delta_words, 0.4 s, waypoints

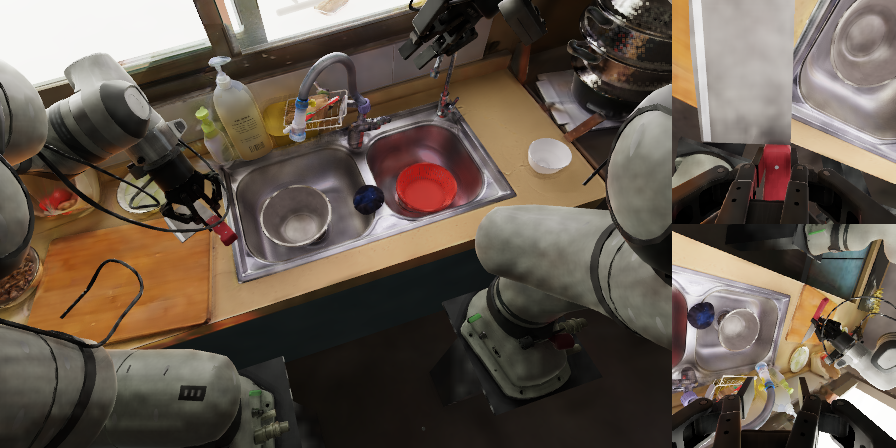R 95 403 557, -74 66 -12, -57 -71 -41, 49. L -325 646 400, 30 90 -31, 71 0 70, 28. Camera 831, -8 86 50, 100 9 0

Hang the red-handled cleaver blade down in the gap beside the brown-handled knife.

R left 1 away 1 tipaway 0 L right 38 up 17 away 14 tipnear 1 ccw 10 tipright 2 close 28
